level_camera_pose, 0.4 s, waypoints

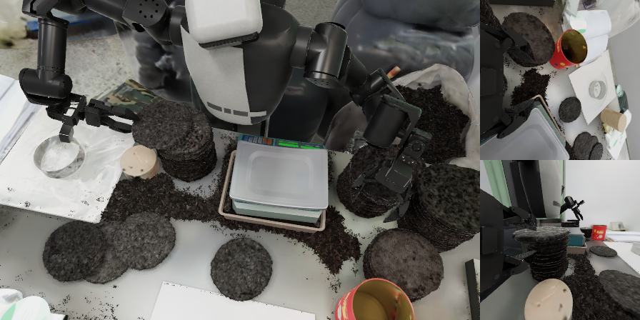R -360 904 716, 94 32 -9, -32 95 2, 56. L 363 891 375, -34 84 -42, -79 -1 61, 92. Camera 1137, 0 85 53, 100 0 0
R410726429594532491468595502056 L591723344466584458421499561092

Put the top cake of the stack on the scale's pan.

R410725429599503490497600500032
